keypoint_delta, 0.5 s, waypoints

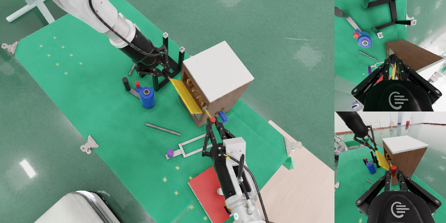R 137 647 203, -15 35 92, 99 0 16, 17. L -5 668 385, 45 89 5, 79 -42 44, 17. Camera 895, 0 94 34, 100 0 0

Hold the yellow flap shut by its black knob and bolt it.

R500500500517500503483500497 L523483513487506494513492510
